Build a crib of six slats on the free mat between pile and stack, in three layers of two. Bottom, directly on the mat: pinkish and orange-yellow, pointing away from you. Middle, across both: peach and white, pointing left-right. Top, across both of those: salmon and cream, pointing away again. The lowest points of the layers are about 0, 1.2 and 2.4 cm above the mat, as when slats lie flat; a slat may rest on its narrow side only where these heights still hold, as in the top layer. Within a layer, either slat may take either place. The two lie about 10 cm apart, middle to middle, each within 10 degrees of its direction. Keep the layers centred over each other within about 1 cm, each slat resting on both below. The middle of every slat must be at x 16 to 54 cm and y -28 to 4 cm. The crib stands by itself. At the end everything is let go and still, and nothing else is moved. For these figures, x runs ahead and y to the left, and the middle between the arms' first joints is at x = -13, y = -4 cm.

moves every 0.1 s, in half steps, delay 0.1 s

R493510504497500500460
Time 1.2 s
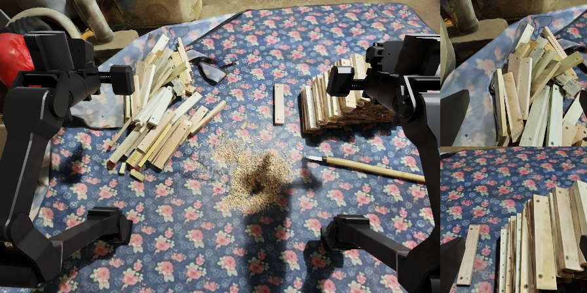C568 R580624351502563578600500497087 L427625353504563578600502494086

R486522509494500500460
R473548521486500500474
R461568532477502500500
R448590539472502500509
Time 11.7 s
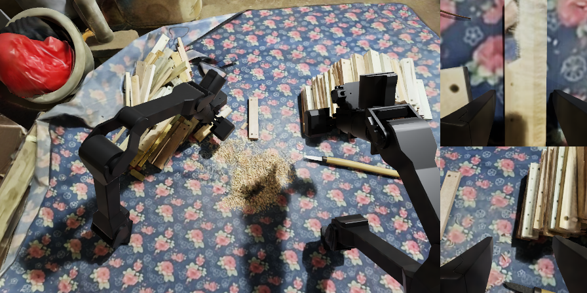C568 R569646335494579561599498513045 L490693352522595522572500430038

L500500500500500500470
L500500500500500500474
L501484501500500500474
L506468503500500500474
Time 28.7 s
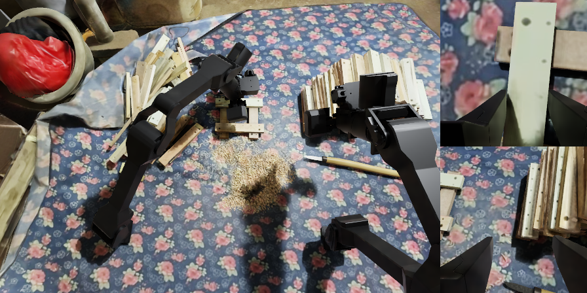C568 R569646335493579561599498513045 L515689370535592516506515401028

L500500500501500501517
hold
hold
hold
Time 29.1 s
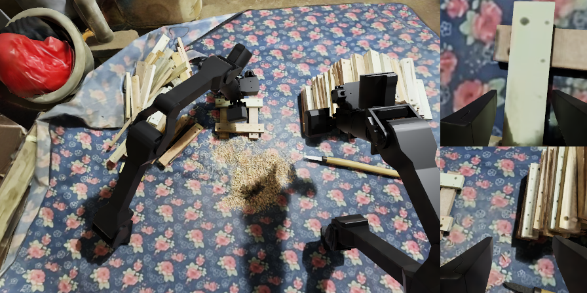C568 R569646335493579561599498513045 L515690370535592517506516401043

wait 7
L497486500
L493472499
L477462486497494497500
L462458474497486494500
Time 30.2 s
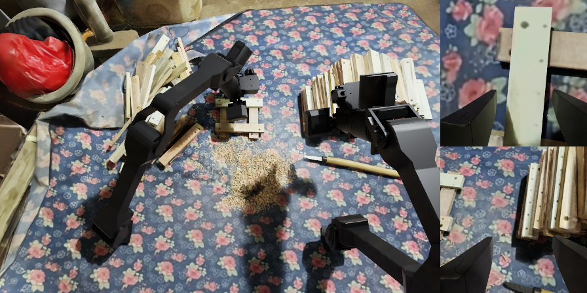C568 R569646335494579561599498513045 L514686370535592517506516401043

L430478448494470492500
L407492432493458487500
L392502422491452483500
L387500421493448482500
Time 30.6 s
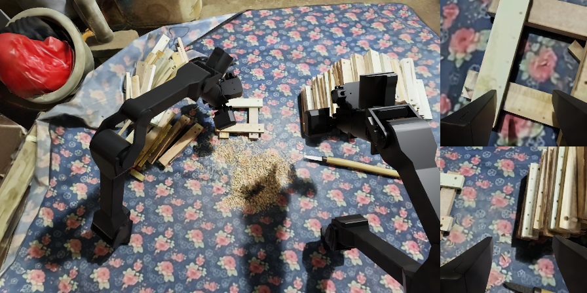C568 R569646335494579561599498513045 L499681359537590522528511405043

L387498418494448483500
L386496416497448483500
L397496425498452484500
L410496434500456486500
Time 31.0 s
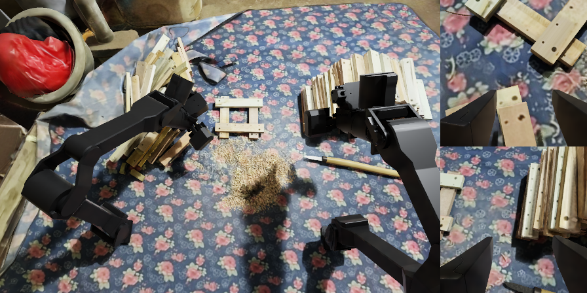C568 R569646335494579561599498513045 L477679342537587533561504421043

L439498454500470492500
L460498472501482493500
L483500489500492497500
L494498497
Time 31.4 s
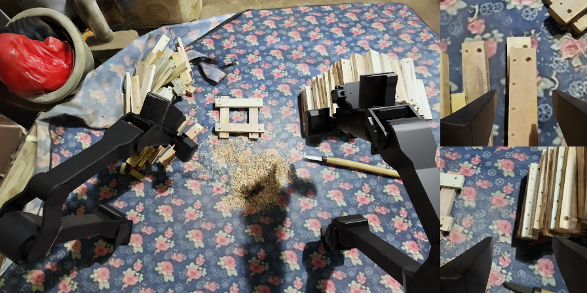C568 R569646335493579561599498513045 L466678334535584541575501434043

hold
hold
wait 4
L506510500500502500500
L510520501500504500500
